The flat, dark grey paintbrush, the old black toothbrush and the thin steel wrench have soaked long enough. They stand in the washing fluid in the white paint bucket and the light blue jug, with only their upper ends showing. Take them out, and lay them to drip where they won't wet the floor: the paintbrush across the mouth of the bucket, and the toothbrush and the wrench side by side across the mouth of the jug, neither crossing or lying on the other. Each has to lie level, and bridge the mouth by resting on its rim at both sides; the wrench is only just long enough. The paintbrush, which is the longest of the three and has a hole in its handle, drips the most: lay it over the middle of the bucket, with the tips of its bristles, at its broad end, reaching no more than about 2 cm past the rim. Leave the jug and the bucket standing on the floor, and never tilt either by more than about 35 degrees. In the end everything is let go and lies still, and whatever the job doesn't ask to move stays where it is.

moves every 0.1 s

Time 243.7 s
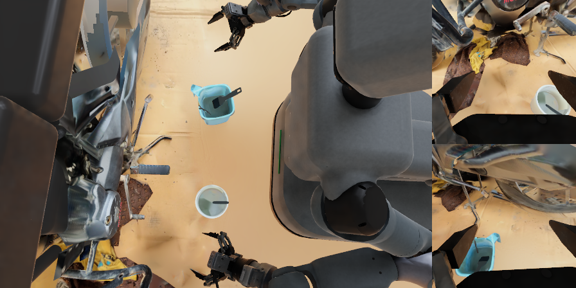C578 R495751390421560488482496598101e642695390 L478750225421556525531500595102e627710225

R502505495501498495500 L503505504500501495500
R504510490502496490500 L505509508501503489500
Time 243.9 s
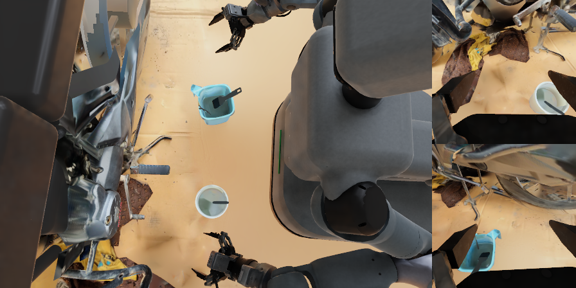C578 R496753389425565488480496598101e641694393 L479753226425560526531498595102e626709220

R503515484504494485500 L506512516500505484500e481465426
R504521482506493481500e462471572 L508517519499506480500e461419381
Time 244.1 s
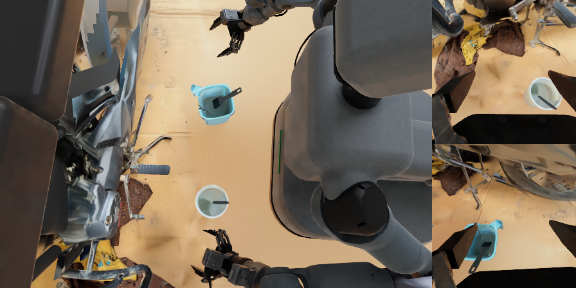C578 R497757387434574487477496597101e635691404 L479754229432568528533494594102e620700204

R507525481507494480472e435429603 L517528526496508475477
R516534482509494476472 L520533527495507472477e393401396
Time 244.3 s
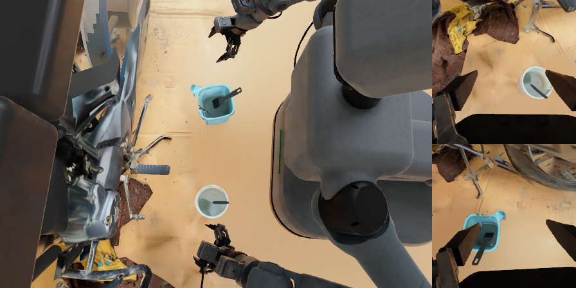C578 R499762384446584489473495596087e621678424 L482760234445578529535489593089e606682182

R525539480510497475460 L523536531492505471460e374428425
R526537480511501477467 L523539533490503472472e362455454
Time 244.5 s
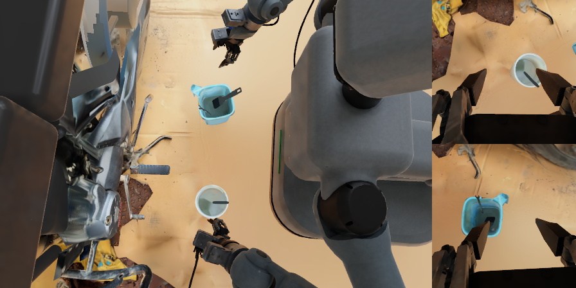C578 R504770380462593496473493596063e597666438 L485767240462589526534487593066e581669169

R531537471510502477477 L526541535488500473460e347463480
R529535468510502478490 L526541534487496475472e334462511
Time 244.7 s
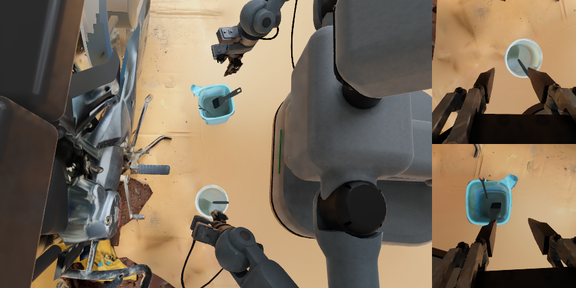C578 R510776373477597501475493597048e566658443 L490775248478596519530488595043e551661167

R528537471511502477500e331472467 L525537532487493477483e342471539
R526538471510501477500e365503449 L520532525485491479495
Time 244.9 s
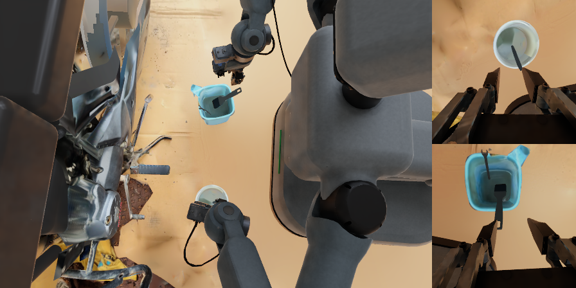C578 R517783367495599509475490596046e534653436 L496783254494599509521493597033e520656175

R512530479507500484500 L514529521488491481500
R503523491506501488500 L510527520491491481500
